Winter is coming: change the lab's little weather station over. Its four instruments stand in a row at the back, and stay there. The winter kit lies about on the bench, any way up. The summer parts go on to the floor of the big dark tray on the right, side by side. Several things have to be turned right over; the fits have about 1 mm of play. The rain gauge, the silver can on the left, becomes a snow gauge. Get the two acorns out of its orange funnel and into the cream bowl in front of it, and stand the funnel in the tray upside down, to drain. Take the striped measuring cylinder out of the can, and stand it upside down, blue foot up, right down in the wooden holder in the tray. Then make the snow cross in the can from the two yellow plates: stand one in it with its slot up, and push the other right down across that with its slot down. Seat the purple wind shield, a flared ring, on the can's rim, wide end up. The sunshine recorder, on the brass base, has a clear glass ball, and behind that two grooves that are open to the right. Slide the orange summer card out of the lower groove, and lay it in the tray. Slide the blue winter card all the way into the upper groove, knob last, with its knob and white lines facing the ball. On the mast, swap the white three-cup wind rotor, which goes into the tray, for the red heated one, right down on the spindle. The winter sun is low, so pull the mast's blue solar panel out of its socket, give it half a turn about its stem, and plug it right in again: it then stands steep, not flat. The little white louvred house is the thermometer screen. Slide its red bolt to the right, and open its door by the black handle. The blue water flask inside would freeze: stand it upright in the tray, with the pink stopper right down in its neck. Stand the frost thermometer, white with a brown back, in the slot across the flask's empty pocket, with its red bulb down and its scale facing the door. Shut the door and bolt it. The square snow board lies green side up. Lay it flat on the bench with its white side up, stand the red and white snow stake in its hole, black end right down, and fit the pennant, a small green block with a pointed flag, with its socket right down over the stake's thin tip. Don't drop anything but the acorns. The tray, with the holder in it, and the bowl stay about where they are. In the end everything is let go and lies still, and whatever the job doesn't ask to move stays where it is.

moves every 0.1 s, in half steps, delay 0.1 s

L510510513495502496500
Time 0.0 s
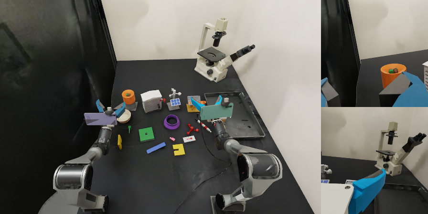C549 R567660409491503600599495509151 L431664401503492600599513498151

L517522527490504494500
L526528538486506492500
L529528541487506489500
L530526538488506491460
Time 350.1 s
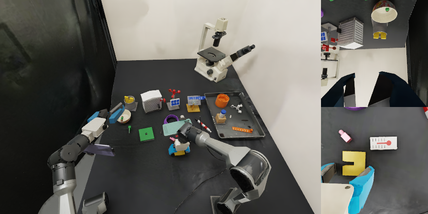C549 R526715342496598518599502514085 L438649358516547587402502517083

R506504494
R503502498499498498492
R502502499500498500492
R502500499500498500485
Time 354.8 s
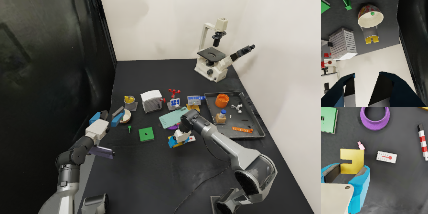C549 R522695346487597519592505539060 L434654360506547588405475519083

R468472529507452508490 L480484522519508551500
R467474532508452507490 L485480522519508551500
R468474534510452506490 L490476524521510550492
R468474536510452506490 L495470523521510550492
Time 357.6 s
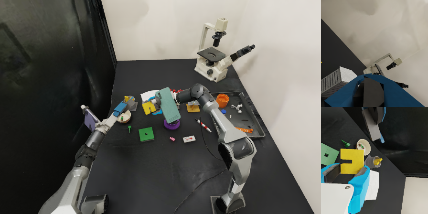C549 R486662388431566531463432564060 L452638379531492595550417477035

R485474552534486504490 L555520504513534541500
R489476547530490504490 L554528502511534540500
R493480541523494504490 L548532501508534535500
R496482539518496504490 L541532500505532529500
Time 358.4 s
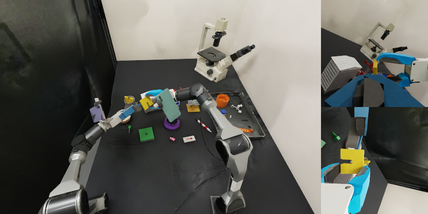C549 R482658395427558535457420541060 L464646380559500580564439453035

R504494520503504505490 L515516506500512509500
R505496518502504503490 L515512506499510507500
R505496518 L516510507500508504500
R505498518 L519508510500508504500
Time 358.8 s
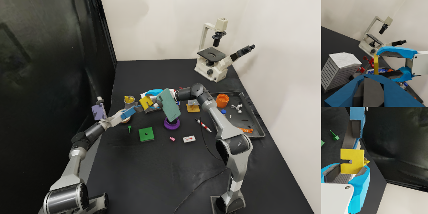C549 R482658395426557535457419541060 L466648381563503577564442450035

R505496518 L517508506499508503500
R503496519 L514504504499506503500
R505496518 L512504500
R505496518 L512504500
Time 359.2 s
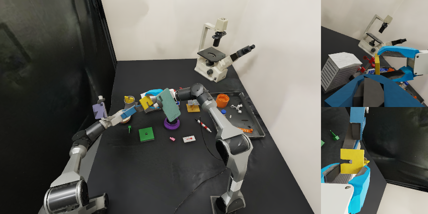C549 R482658395426557535457419541060 L466648382564503577564443449035

R505496518 L510504501
R505496518 L510504501
R505496518 L509504500
R503496517 L509504500
R501496513 L510504501
R499496507 L510504501
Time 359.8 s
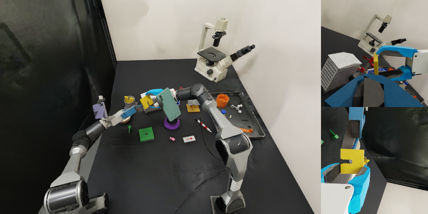C549 R482658396426557536458419542060 L467648382564503576564443449035

R500494504 L509504500
R500496504 L507504501
R500496504 L507504501
R499496503 L507504501
R499496503 L510504501
R499496503 L510504501
R499496503 L507504501
R499496503 L507502501
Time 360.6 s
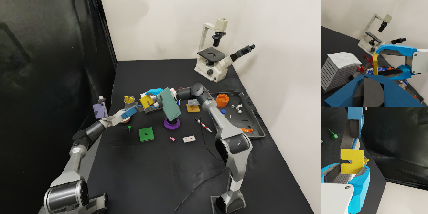C549 R482658397426557537459419542060 L467648382565504576564443448035

R499496503 L507502501
L507502501
L505504502
L504504500
L504502500
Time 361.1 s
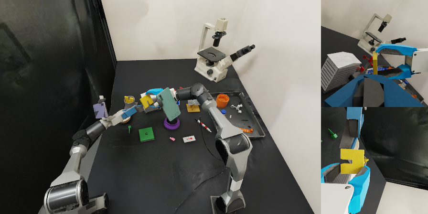C549 R482658397426556537459419541060 L467649382565504576564443448035

L504502500
L504502500
L504500500
L504500500
L504500500
L504502500
L504502500
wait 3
L515500515
L525500529
L528500537502500499500
L518498540
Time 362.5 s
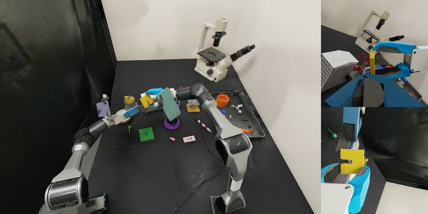C549 R482657397426556537459419541060 L471649383567504574562443446035

L510498535502494499500
L508496530502494499500
L503498526503494501500
L502498524
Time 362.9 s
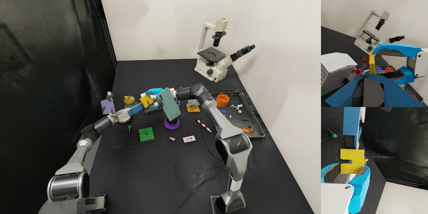C549 R482657397426556537459419541060 L475649388567504574562443446035

L501498522
L503498521
L502498520
L502498520
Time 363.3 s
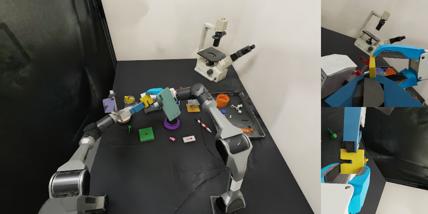C549 R482657397426556537459419541060 L477650391567504574563444446035

L497498515
L492496511
L491496509
L490496508
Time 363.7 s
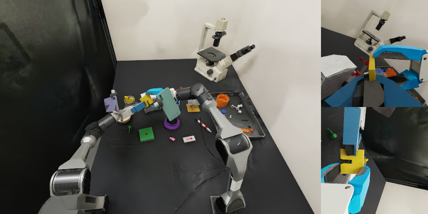C549 R482657397426556537459419541060 L478650392567504574563444446035

L492498507
L492498507
L492498507
L490498508
L490498508
L492498507
L494498506
L496498505
L496498505
L496498505
L493498504
L493498504
L495498503
L497498502
hold
L497500502
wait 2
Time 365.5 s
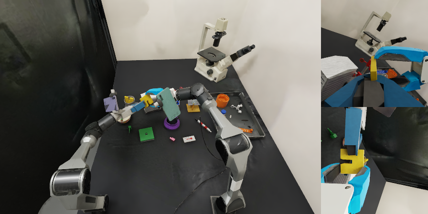C549 R482657397426556537459419541060 L478650393566504575563444447035

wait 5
L500500500499500498492
L498500501499500498492
L500500500499500498485
L500500500499500498485
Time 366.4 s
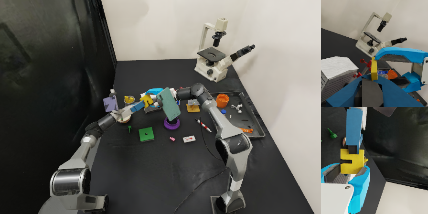C549 R482657397426556537459419541060 L477649393566503575563444447025

L500500500499500498486
L500500500500500500490
L500502500500500500492
L501500497500502500493
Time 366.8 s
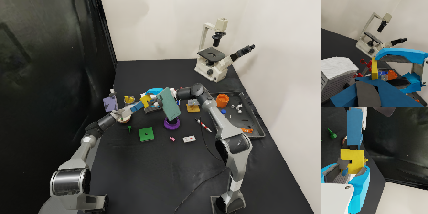C549 R482657397426556537459419541060 L477649393566503575563444447009

L501500497500502500495
R500502500500500500526 L502500499500502500495
R500502500500500500526
R502502499500500500516
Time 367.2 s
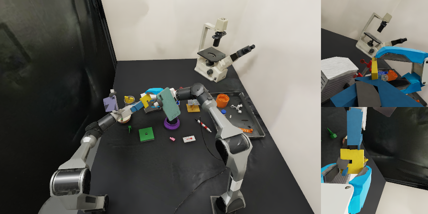C549 R482657397426556537459419541076 L477649393566503575563444447009

hold
R502504499
R501504497
R502504499
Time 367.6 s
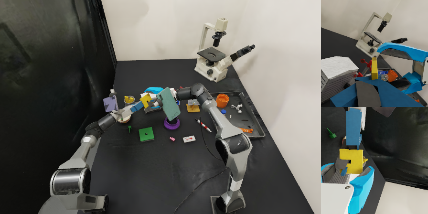C549 R482657397426556537459418541084 L477650393566503575563444447009

R516496491 L501496497
R528486484 L499496498
R543474474
R550468463
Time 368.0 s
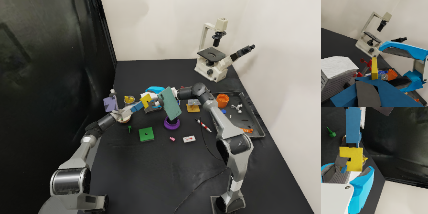C549 R485655398426555538460418541084 L477650393566503575563444447009

R545472461
R537478464
R520492470
R510502476
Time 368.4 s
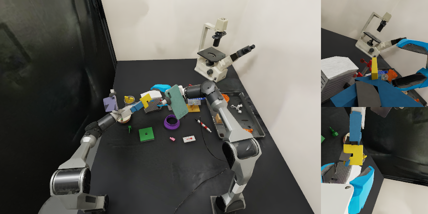C549 R492649395426555539460418540084 L477649393566503575563444446009

R503508480
R502508483
R503506485
R501506486
